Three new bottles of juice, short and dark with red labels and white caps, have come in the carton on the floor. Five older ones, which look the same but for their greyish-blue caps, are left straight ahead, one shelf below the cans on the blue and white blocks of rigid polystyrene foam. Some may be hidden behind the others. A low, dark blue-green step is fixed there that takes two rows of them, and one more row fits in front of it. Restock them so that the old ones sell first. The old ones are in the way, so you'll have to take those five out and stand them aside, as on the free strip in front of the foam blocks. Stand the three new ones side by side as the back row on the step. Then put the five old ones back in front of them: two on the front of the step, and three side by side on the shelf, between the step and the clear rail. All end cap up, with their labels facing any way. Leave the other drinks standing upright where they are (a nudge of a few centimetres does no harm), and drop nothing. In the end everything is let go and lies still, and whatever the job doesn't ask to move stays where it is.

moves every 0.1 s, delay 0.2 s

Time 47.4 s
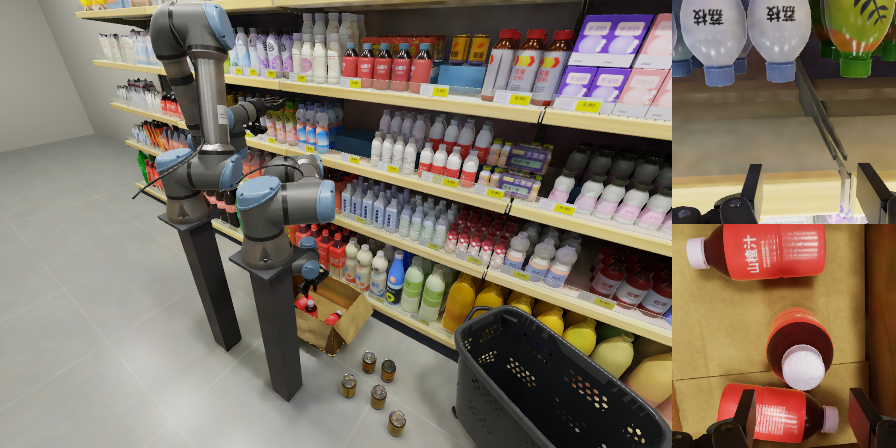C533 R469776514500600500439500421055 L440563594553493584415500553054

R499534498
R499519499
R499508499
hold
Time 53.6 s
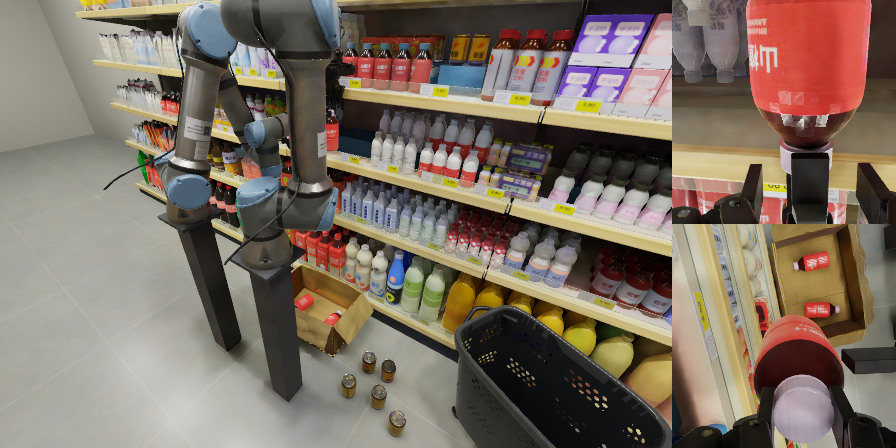C533 R493568546500600500428500430033 L490564542571493570430500571054

L505501505
hold
hold
hold
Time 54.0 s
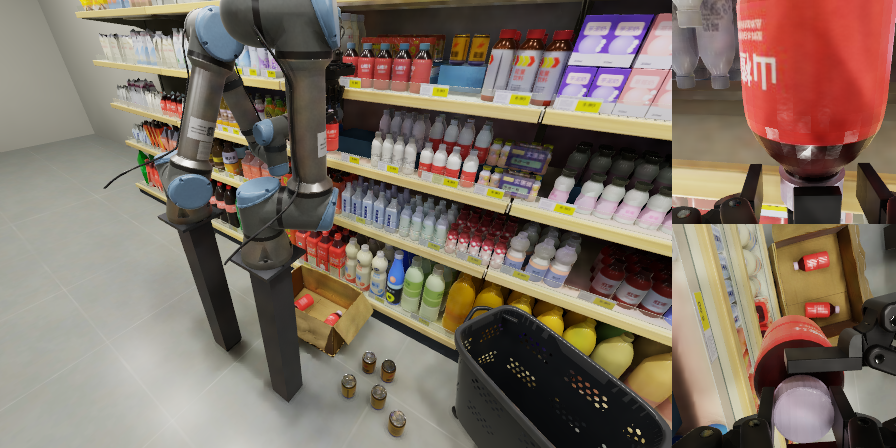C533 R493568546500600500428500430033 L496565548571493570430500571054

L500500500500501500460
L500500500500501500460
L500500501500500499460
L500499500500500499463
L500499500500500500468
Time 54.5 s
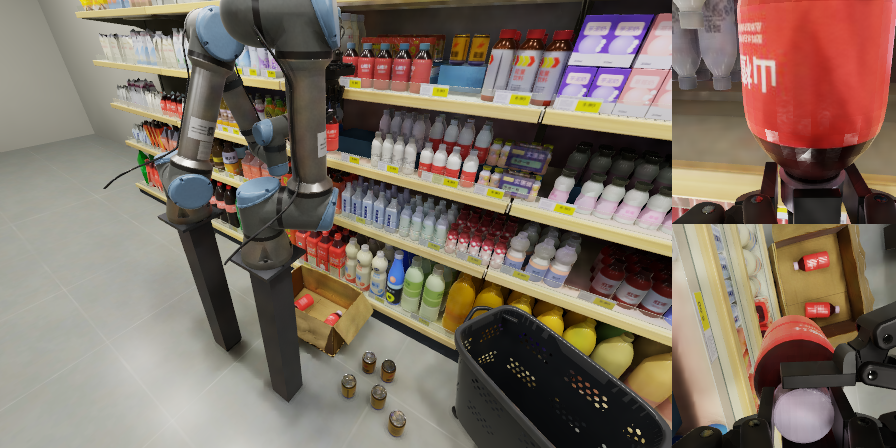C533 R493568546500600500428500430033 L496565548572493569430500572035

L500499500500500500468
L500500500500500500468
hold
hold
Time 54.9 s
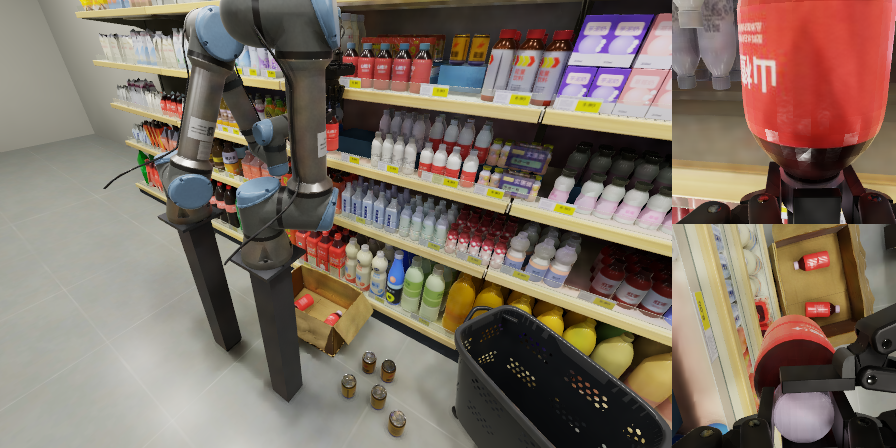C533 R493568546500600500428500430033 L496565548571493570430500572033

hold
R500500500499500500516
R500500500499500500516
R500486500500500500516
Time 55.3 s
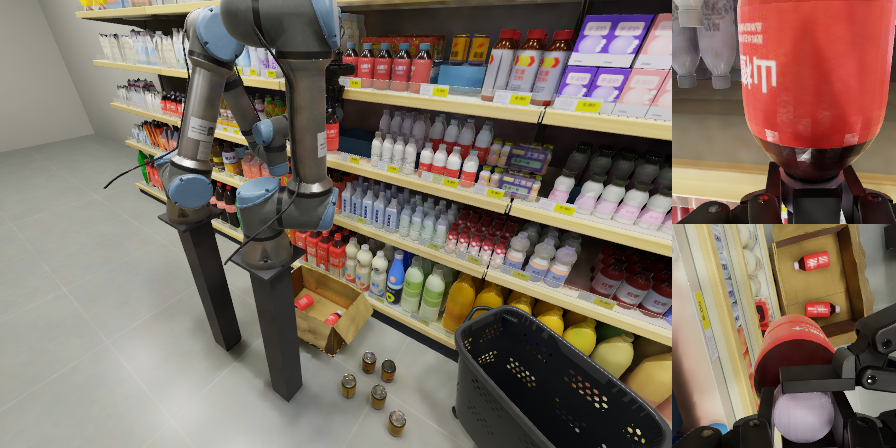C533 R493568546500600500428500430033 L496565548572493570430500572033

R499471500500500500510
R503459496
R507459492
R520474478 L504499515500498500490
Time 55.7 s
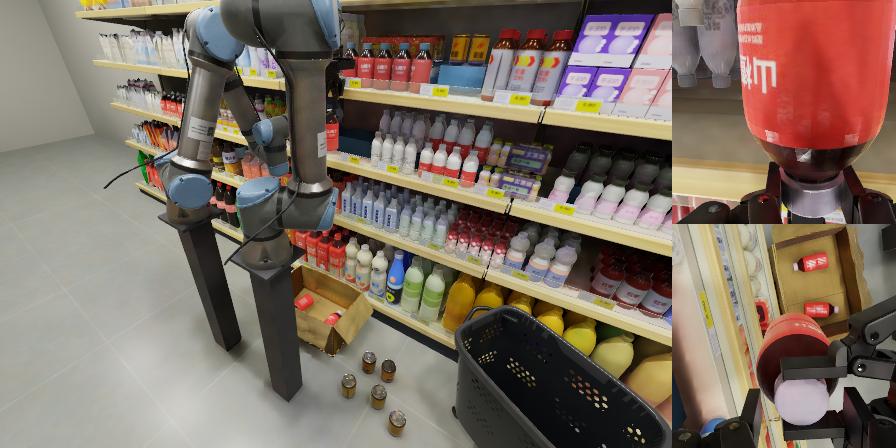C533 R493561546500600500428500430049 L496564548572493570430500572033

R530487467 L507498529500495500490
R541501454 L513497551500490500490
R545504449 L517498560500487500490
R546509446 L521498569500483500490
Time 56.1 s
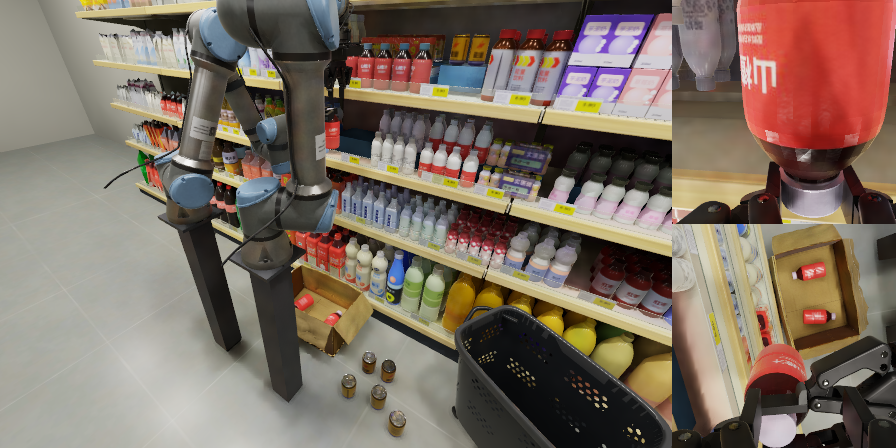C533 R501553537500600500428500430049 L498564555569493572427500569033

R545511446 L522499569500481500490
R539523448 L522500567500481500490
R535532449501500501500 L523500564500483500490
R525547455 L523500557500489500490
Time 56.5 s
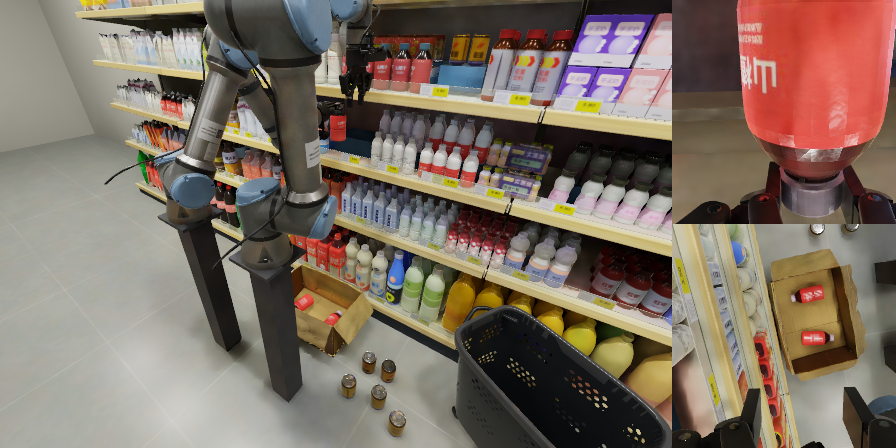C533 R518556518500600500428500430049 L505564579551493585414500552033

R519553459501500502500 L522500552500495500490
R512559463 L521501548
R511560463500499502500 L521500547
R510561465 L521500545
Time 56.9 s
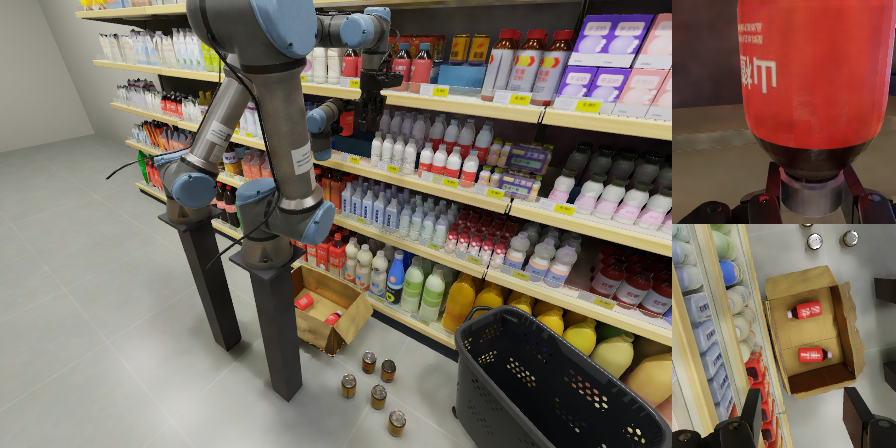C533 R527573502498600501428499430049 L513564600540493591408500540033

R510560465500500502500 L520500543
R509558466 L514504531
R509556467500500502500 L508508520
R507543475 L503507507
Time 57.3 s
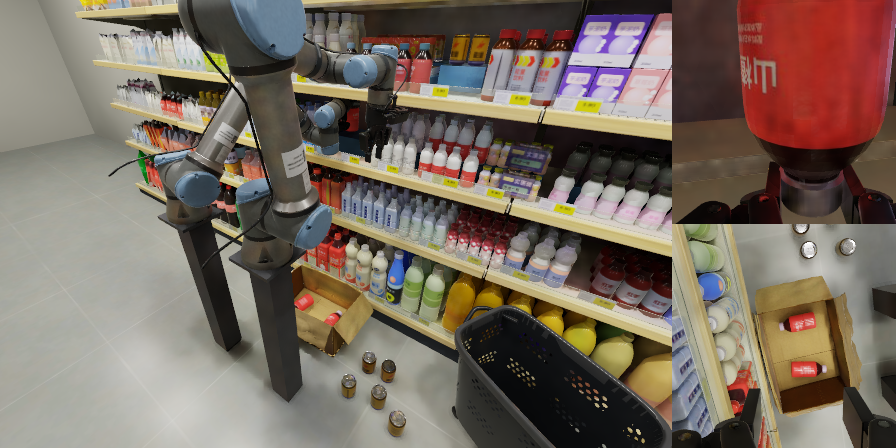C533 R531595489497600501429498430049 L520564616540493591408500540033

R505532482 L502502503
R502515492
R501507496
hold
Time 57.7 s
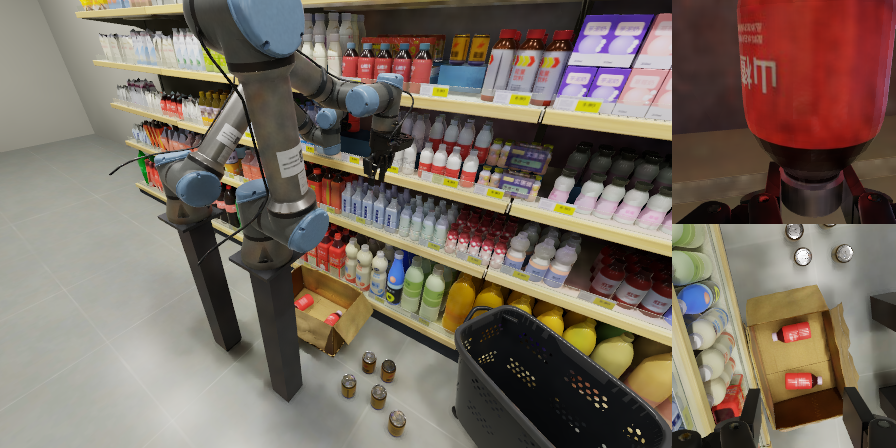C533 R533610480495600501429497430049 L521566620540493591408500540033

hold
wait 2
R500500500500500501540 L500500499500500500522
R500500500500500501540 L500500500500500500522
R500500501500500501539 L494500485500500500522
